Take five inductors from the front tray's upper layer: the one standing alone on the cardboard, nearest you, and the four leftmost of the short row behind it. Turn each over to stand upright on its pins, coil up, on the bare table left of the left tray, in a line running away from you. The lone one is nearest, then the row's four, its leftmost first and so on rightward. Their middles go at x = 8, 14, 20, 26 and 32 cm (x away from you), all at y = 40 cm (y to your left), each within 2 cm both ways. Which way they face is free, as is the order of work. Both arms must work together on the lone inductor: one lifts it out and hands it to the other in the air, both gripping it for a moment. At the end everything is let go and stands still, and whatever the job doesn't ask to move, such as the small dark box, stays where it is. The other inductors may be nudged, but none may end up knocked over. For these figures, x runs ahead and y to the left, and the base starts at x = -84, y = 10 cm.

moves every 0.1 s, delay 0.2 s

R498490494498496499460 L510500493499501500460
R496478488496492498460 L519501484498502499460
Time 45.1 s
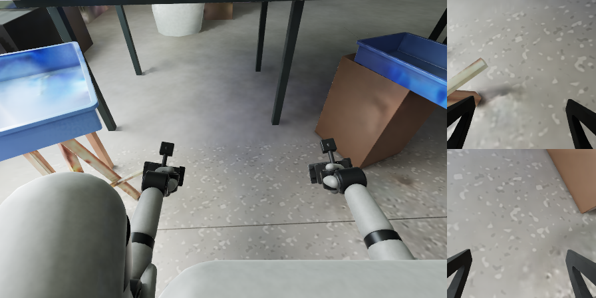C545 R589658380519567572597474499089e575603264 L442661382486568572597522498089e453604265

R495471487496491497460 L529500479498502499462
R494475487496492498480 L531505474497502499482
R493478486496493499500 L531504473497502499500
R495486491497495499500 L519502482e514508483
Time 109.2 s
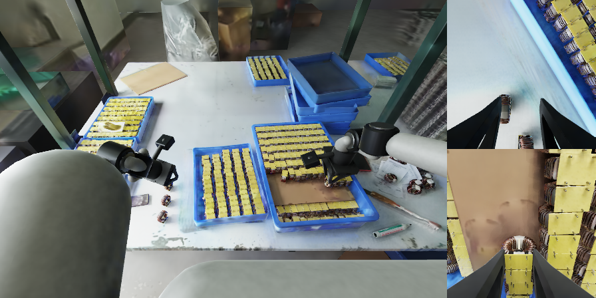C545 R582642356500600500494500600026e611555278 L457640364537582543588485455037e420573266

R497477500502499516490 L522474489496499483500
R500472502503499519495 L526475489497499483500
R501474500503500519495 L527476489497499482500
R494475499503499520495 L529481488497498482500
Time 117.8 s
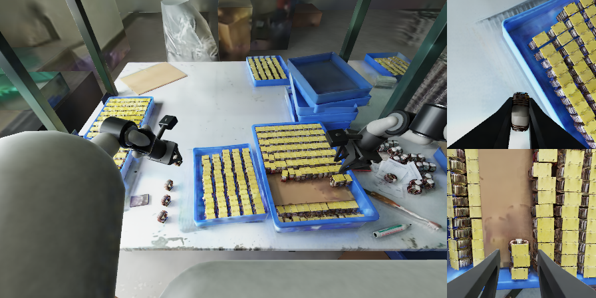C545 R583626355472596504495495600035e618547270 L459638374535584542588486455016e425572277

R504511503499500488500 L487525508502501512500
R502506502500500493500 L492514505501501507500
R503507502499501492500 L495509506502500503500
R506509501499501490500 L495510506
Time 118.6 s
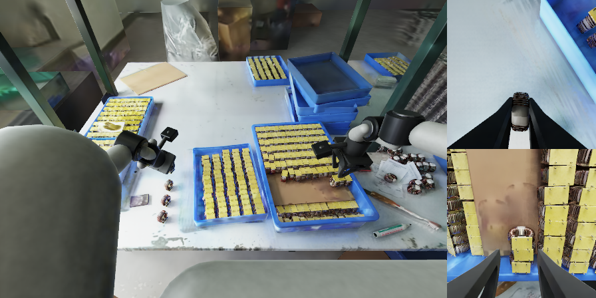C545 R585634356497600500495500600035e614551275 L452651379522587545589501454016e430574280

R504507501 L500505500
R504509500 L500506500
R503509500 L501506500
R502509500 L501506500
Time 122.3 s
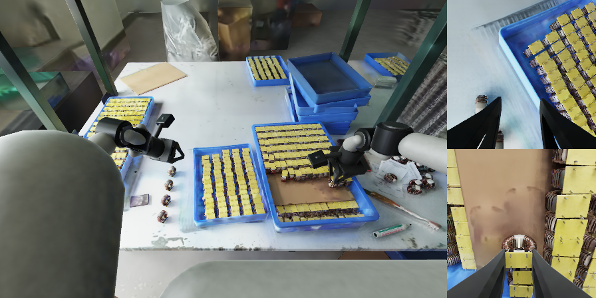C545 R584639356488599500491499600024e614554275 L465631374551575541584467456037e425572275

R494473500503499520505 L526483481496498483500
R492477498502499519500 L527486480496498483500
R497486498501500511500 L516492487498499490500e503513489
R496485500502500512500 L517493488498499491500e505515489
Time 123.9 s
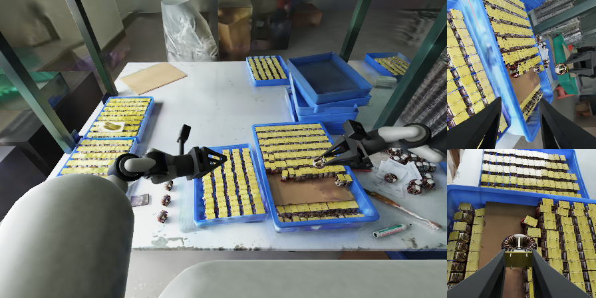C545 R566615354418557508495480598024e619555267 L502616355588524541539414468037e432592257

R481490498502500517500 L529493489498498485500
R485491500502500513500 L525490491499500487500
R485496497501499513500 L525495490498500487500
R481492498502499517500 L528494492498499485500
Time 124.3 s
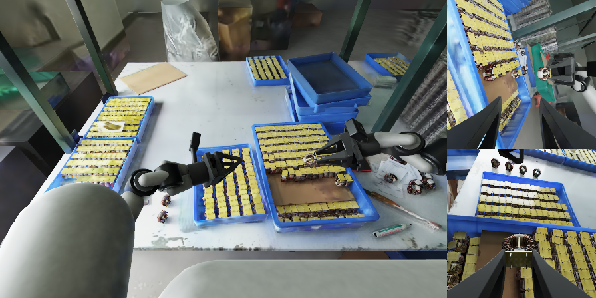C545 R560613352410542508498478598024e617561267 L513615349591510541524407471037e438598253

R485492500502499513500 L523494494499499488500
R485496497501499511500 L521499494497499489500e520511492
R487495499501499512500 L519498498498498490500
R486494500502500513500 L522494499499498488500
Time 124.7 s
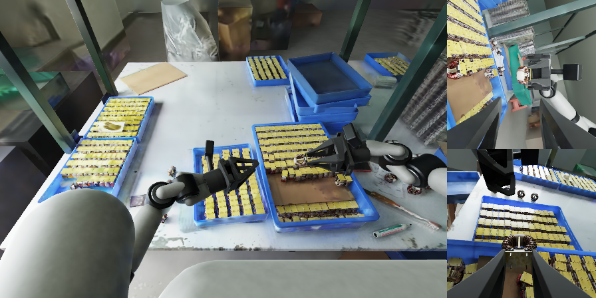C545 R554612351404527507500477597024e614567267 L521613347591497541509404473037e444602251

R490496500501500509500 L514498498499499493500
R493496500501500507500 L510500501
R495495501501500507500 L510498503
R494493501501500507500 L512498502
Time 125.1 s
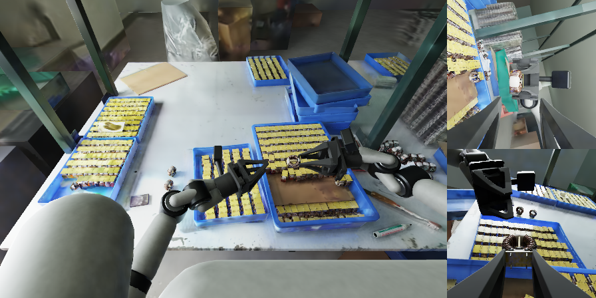C545 R549612350401513506503476597024e611574267 L528612346589487544499403474037e450605249

R495495500501500506500 L508500503
R496496500501500505500 L507500504
R496496501501500505500 L507500503
R497495502501500505500 L507499503
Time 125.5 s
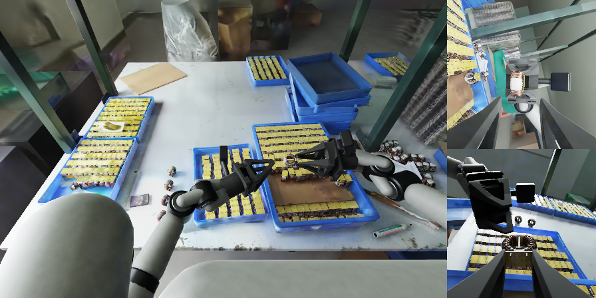C545 R547611350400506506504475597024e609577267 L532612347589486543497403474037e453606250

R497496502501500505500 L507500503
R499496502501501503500 L505500503
R500496501 L502500502
R501495502
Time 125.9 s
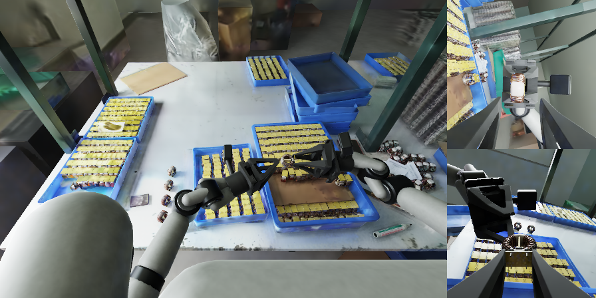C545 R545611349400501505505475597024e607579267 L535612347589486543497403474037e454606251

R501495502
R501495502
R501495502
R501495502
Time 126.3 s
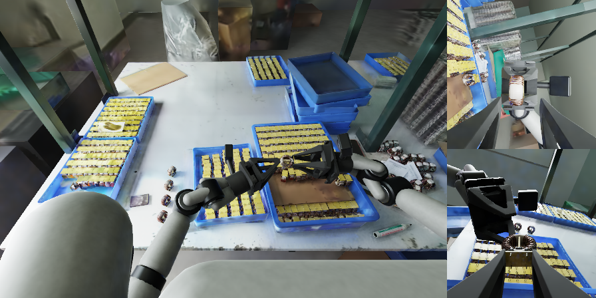C545 R545612349400500506505475597024e607580267 L535612347589487544498403474037e454606251

R501496501
R501497501
R501498501
hold
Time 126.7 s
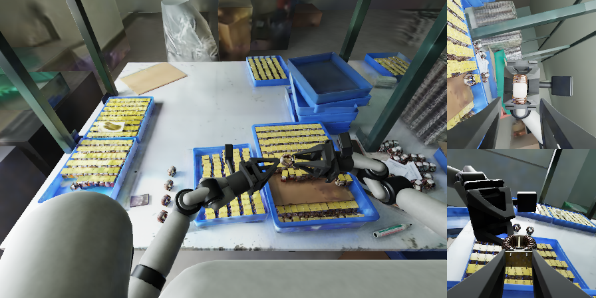C545 R545611350400500506506474597024e607579267 L535612347589487544498403475037e455606251

hold
L506498504
L513497508
L517495509
L515495509
L510497506
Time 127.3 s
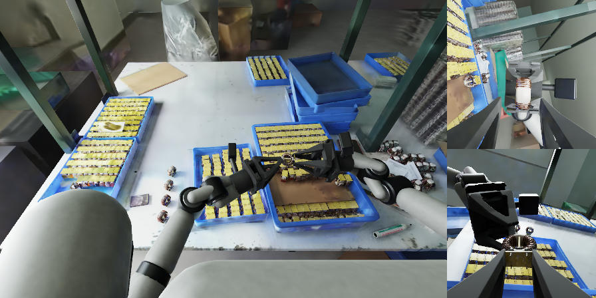C545 R545611350400500506506474596024e607579267 L539612350589487544499403475037e457607253

L507497504
L504498502500501500495
L502499501500501500495
L501498500500500500490
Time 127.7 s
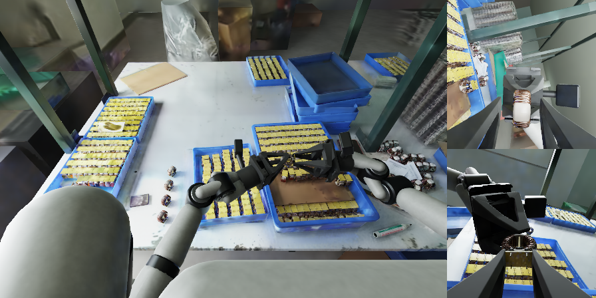C545 R545610350400500506506474596024e607579267 L542611352589487544499403475036e459607256

L501498499500500500490
L501499498500500500490
L501498499500501500490
R500499500500500500514 L501498499500501500490
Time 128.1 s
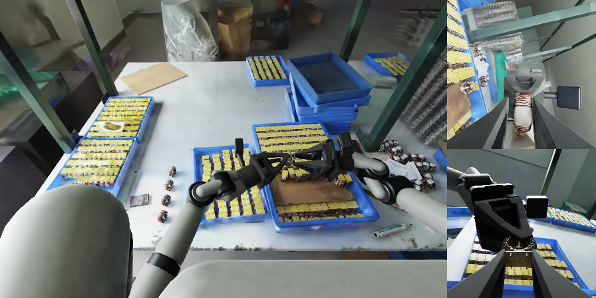C545 R545610350400500506506474596024e607579267 L542611352589488544499403475021e459607257

R500499500500500500512 L500499499500500499492
R500499500500500500509 L500499499500500499492
R501499499 L500499499500500500495
R506499499 L494499500501501508495
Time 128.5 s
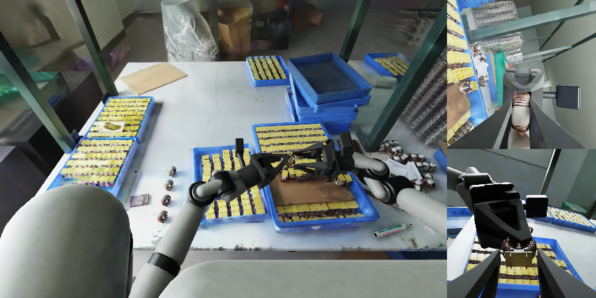C545 R545611350400500506506475597035e607579267 L542611352589488544499403475015e459606257

R511499499 L488500501502502516505
R524501498 L478499503504502519500
R535503498 L469498507504501519500
R529505498 L475500506502500513500
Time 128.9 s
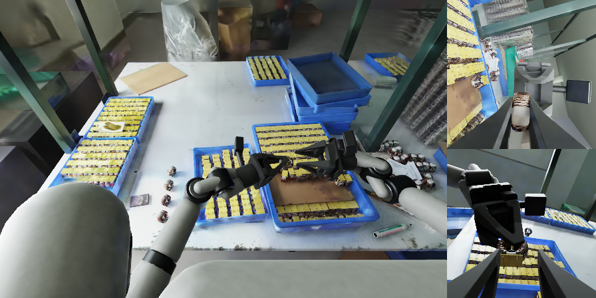C545 R549609350400499506506473596035e608579266 L539612351591502541514405473015e455605258

R517504497 L475499507502501511500
R511503497 L469500509502502512500
R513503498 L461500513503501514500
R508503499 L463498514503501514500
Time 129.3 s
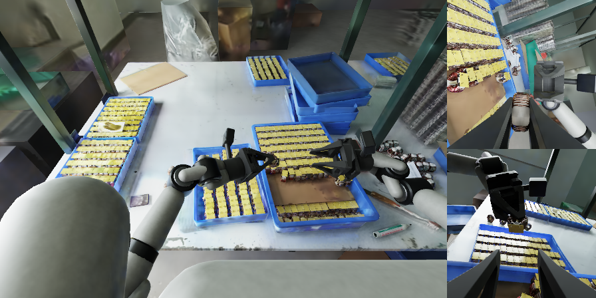C545 R558609349400500506506473596035e609578266 L528614354590518540531410470015e448601261

R503502499 L466501513502501514500
R501502499e501494503 L465501515502500513500e486486511
R501502498e501494504 L464503516502500513500
R500504498 L464506516502501514500
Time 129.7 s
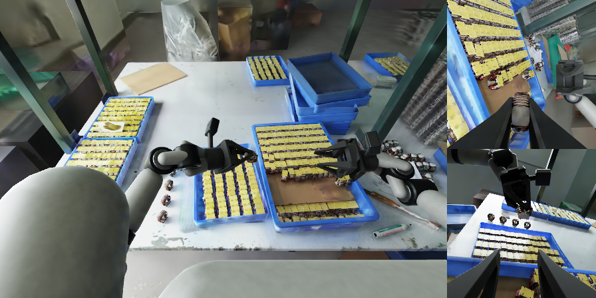C545 R560610349400499507507473596035e609578266 L515613359586532539546418466015e440595266

L464505517502501514500
L464502518503501514500
L464503518503501514500
L465504517502501513500
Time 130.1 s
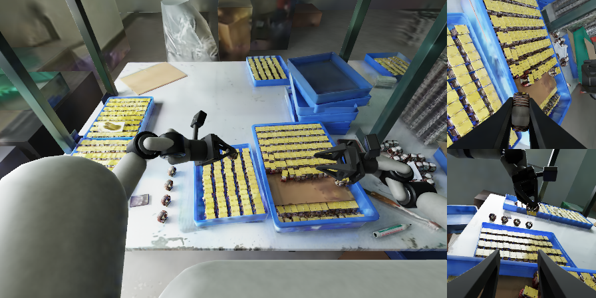C545 R560611349400499506506474596035e609577266 L502617365579547539561429463015e435588270

L467506517502501513500
L467506518502501514500
Re501494504 L469507516502502513500
Re501493504 L469508517502502513500
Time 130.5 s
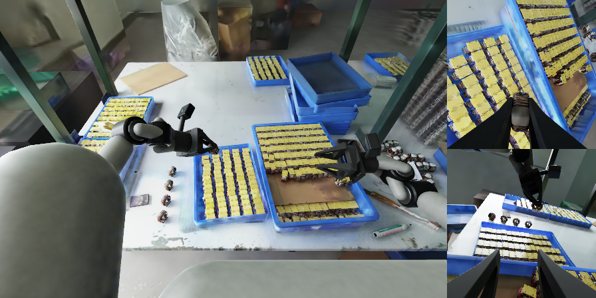C545 R560611349400500507506474596035e609577267 L488620372569560540573444461015e431581275

R501498501 L468510518502501514500
R501497501 L470509518502501513500
R500497501 L472509519503501512500
R500498500 L471511520503501513500
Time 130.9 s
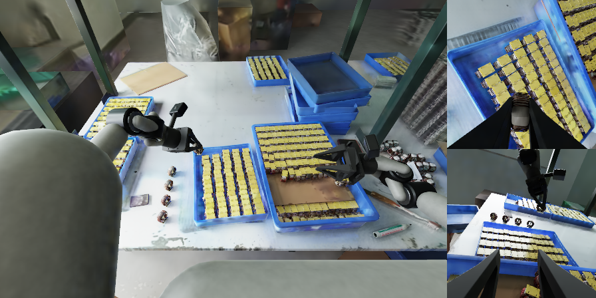C545 R560611348400500506506475597035e609576267 L476625378557572540581459458015e430574281

L473513518503501512500
L477515518503502512500
L479517518502502512500
L481518516502502512500
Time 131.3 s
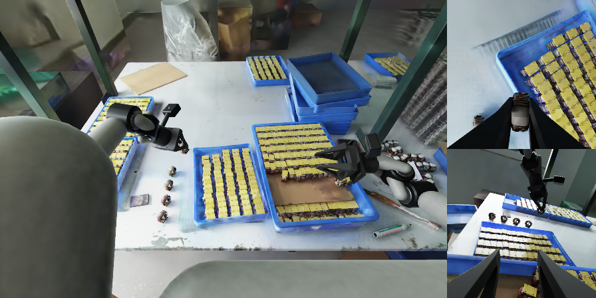C545 R560611349400500507506474596035e609576267 L463632385542580542587477456015e431570285

L484521515503502512500
L488524513503502512500
L491524509501502510500
L496515507501501506500
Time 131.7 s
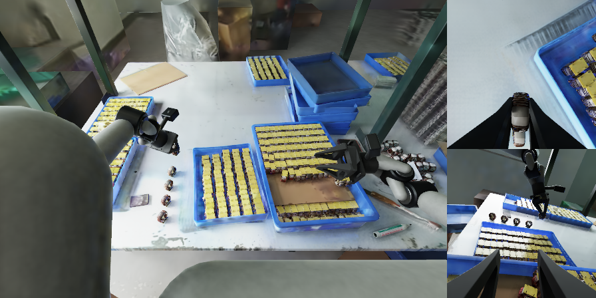C545 R560611349400500506506475597035e609575267 L454642390527586544589495455015e436569290

Re500494504 L499510507
Re500494505 L499511506
R502499502 L499513503
R503499501 L500509503
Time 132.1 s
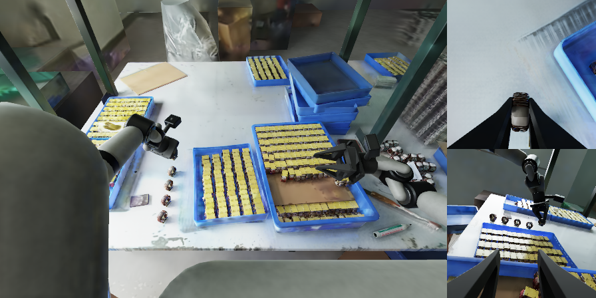C545 R559611348400499506506475597035e609575268 L453650392522587544589501454015e441570293

L500505504
L501502503
L500501503
L500502504
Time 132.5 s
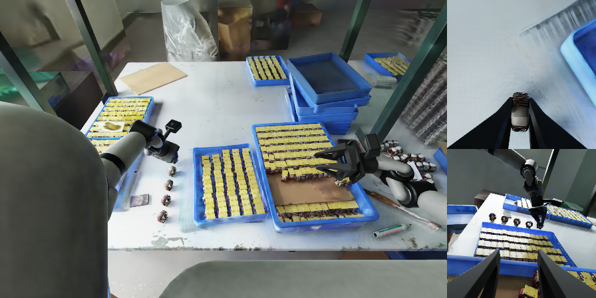C545 R560611349400500506506475597035e609574268 L452654392522587543589501454016e443571294

L500504502
L501504502
L502501503
hold
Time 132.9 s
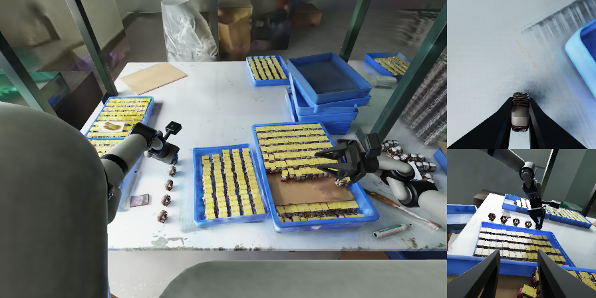C545 R560611349400500507506475596035e610574268 L452655393522587544589501454016e445571295

hold
hold
hold
hold
L500499500500501500523
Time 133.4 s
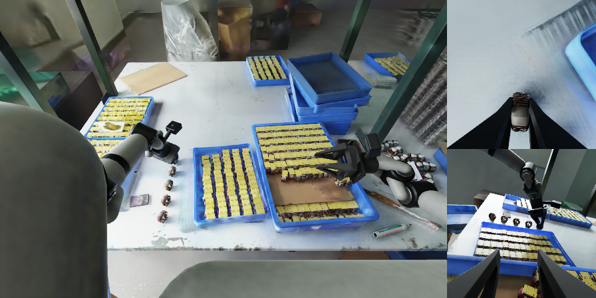C545 R560611349400500507506475597035e610574268 L452655393522587544589501454016e446571296

L500499500500500500523
L500500500500500500516
hold
hold
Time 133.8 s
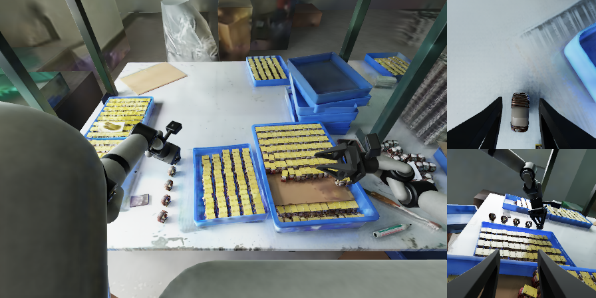C545 R560611349400500507506475597035e610574268 L452655393523587544588500453037e446571296

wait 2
L499494501
L500489501
L500479500
L500471499
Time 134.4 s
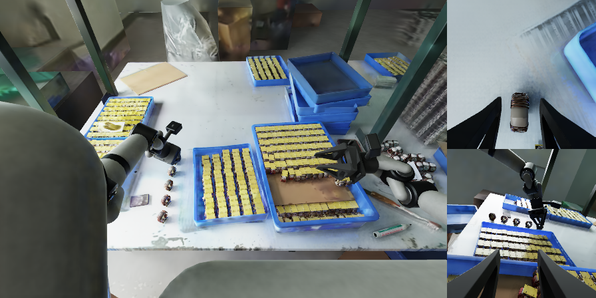C545 R560611349400500507506475597035e610574268 L452654394523587544588500453037e444570295

L497461498
L495455497
L493452494
L492453491
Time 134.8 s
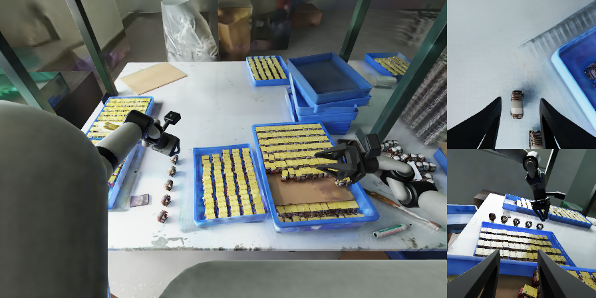C545 R560611349400500507506475597035e610574268 L453640393524586544588499453037e438567292

L491455488
L491456487
L493474491
L495489498
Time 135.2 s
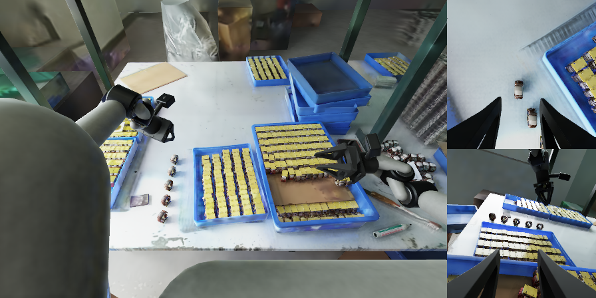C545 R560611349400500507506475597035e610574268 L451623389524587543588499453037e430561289

L498499498
L500502497
L500502497
L501502497
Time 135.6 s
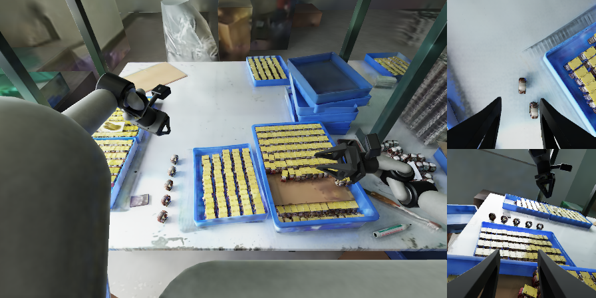C545 R560611349400500507506475597035e610574268 L450618390523586545588501453037e428558288

L500501498
hold
hold
hold
hold
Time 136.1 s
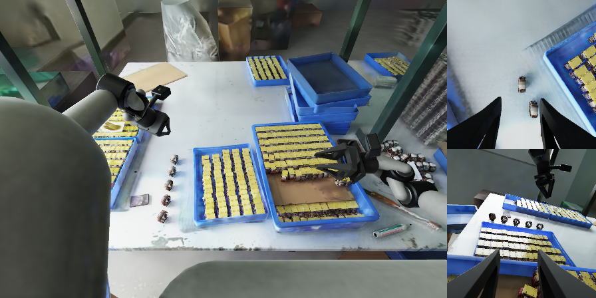C545 R560611349400500507506475597035e610574268 L450619389523586545588501453037e428558288

hold
hold
hold
hold
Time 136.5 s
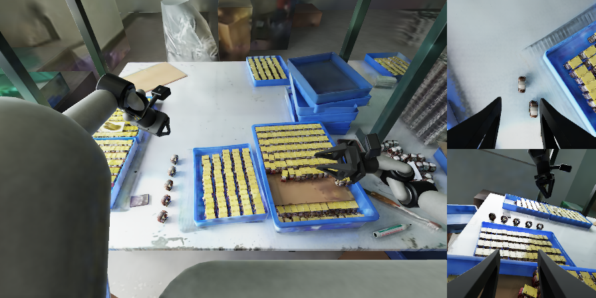C545 R560611349400500507506475597035e610574268 L450619389523587545588501453037e428558288

hold
hold
hold
hold
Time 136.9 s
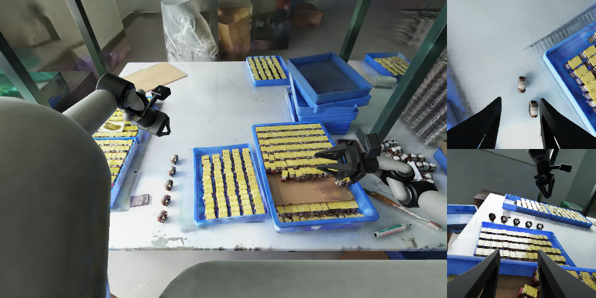C545 R560611349400500507506475597035e610574268 L450619389523587545588501453037e428558288

hold
hold
hold
hold
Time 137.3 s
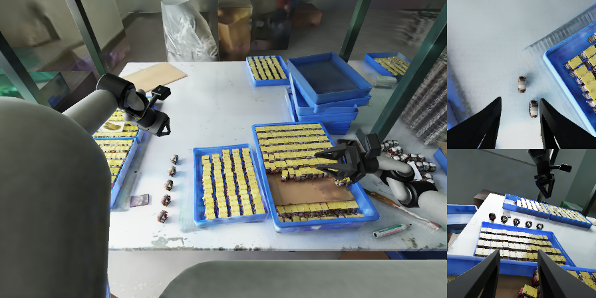C545 R560611349400500507506475597035e610574268 L450619389523587545588501453037e428558288

done
